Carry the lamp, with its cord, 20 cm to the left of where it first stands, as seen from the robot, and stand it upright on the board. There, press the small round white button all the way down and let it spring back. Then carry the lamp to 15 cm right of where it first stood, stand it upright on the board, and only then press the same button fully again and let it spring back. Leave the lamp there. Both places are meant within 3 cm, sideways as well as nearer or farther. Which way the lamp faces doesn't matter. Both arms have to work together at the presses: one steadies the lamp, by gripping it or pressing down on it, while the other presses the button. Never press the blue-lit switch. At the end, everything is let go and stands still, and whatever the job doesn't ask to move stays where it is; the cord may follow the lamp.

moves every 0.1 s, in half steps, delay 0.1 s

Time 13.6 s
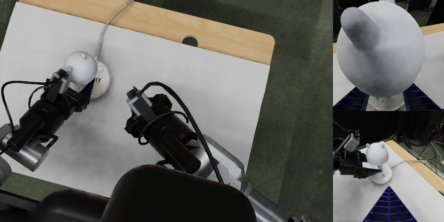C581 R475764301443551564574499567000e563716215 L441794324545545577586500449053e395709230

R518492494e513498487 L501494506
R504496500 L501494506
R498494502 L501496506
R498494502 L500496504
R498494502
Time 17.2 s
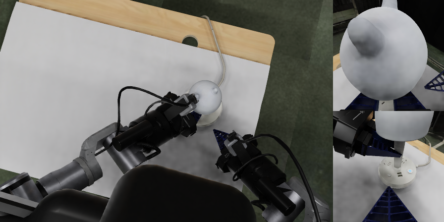C581 R528798286443549566576500565000e585705203 L524792303574544550556500417022e427721235

R486524519 L504518502
R497514508 L506506499
R498506502 L502506496
L500506496
L500506496
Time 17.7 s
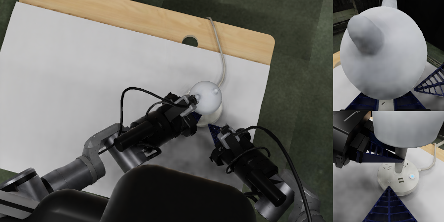C581 R526801289443550566576500565000e580709208 L525793304575543550556500417022e429721237

L500506496
L500506496
L500504496
L500504496
L498504496
L498504496
L500504496
L498504498
L498504498
R495506509 L498504498
R490510517 L498504498
R486514523 L498504498
R488520525 L498504498
R494518517 L498504498
R499516506 L498504498
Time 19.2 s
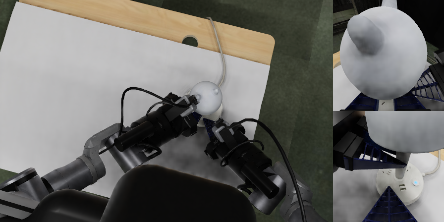C581 R522805294443549566576500565000e575711212 L525793304575543550556500417022e429721237

R502514500 L498504498
R502512500 L498504498
R504510498 L498504498
R506510495 L498504498
R506508495 L498504498
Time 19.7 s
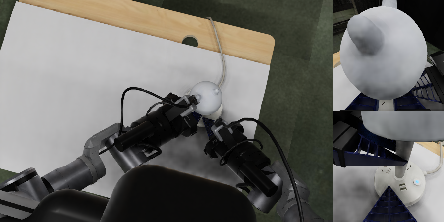C581 R522807294443549566576500565000e573712214 L525793304575543550556500417022e429721237

R506508495 L498504498
R506508495 L498504498
R506508495 L498504498
R506508495 L498504498
R506508495 L498504498
R506508495 L498504498
R506508495 L498504498
R506508495 L498504498
R506508495 L498504498
R505508493 L498504498
R505508493 L498504498
R505508493 L498504498
R504498498 L498504498
R502490500 L498504498
R511472487 L498504498
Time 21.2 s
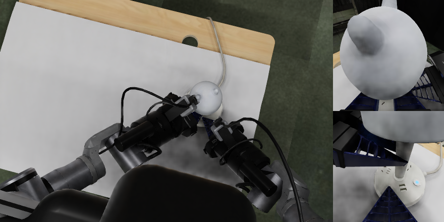C581 R523806294444550566576499565000e575711212 L525793304575543550556500417022e429721237

R518454476 L498504498
R527454469 L498504498
R529458465 L498504498
R523472472 L498504498
R514480483 L498504498
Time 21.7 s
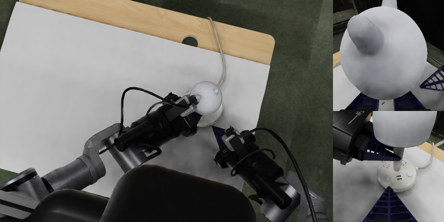C581 R530798286444551565576500565000e584706205 L525793304575543550556500417022e429721237

R504486496 L498504498
R502492502 L498504498
R498494504 L498504498
R500494504 L498504498
R500496502 L498504498
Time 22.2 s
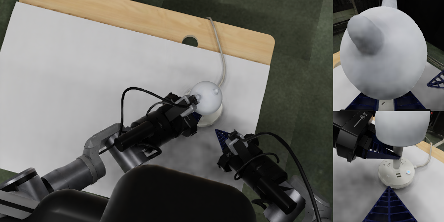C581 R530797285444550566576500565000e586704202 L525793304575543550556500417022e429721237

L498504498
L498504498
L498504498
L498504498
L498504498
L498504498
L498504498
L498504498
R504496496500500500540 L498504498498500500540
R507492491500500500540 L498504498498500500540
R516484480500500500540 L490496497500500498540
R522478474500500500540 L483488494502500498540
R531472463500500500540 L459488474502500498539
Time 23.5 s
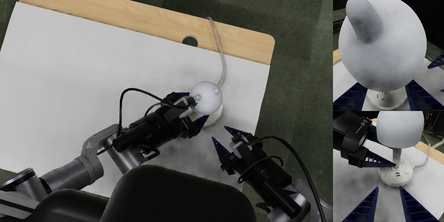C581 R534793281443550566576500565060e590701199 L522794302575545549555500417078e425720235

R534464459500500500540 L440484460502498498524
R532468461498500500528 L431488454500498500508
R525472467500500500513 L434484458
R516480478 L453486472
R509488487 L472488483
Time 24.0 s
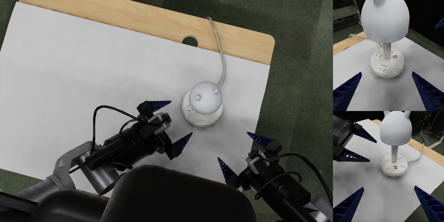C581 R541786272444550566576499565103e596693192 L506793291574546550556500417102e413718226

R502494496 L491488495
L498492500
L504492504
L502494504
L502494504
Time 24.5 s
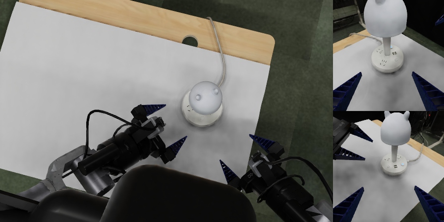C581 R542785272444550566576499565103e596692190 L504792290574545550556500417102e410717225

L502494504
L502494504
L502496504
hold
hold
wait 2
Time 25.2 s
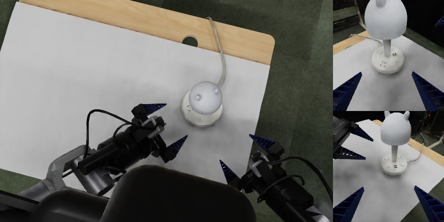C581 R542785272444550566576500565103e596692190 L505791290574544550556500417102e410717225

hold
hold
hold
hold
hold
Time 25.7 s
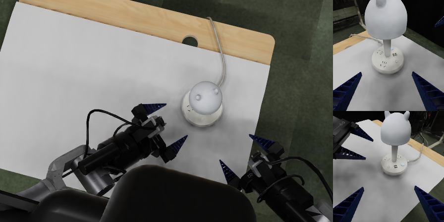C581 R542785272444550566576500565103e596692190 L505791290574544550556500417102e410717225

hold
hold
hold
hold
hold
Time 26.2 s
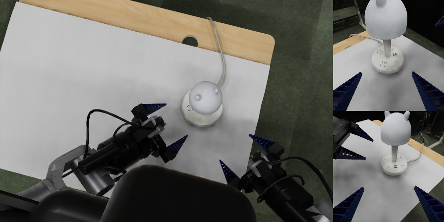C581 R542785272444550566576500565103e596692190 L505791290574544550556500417102e410717225

done
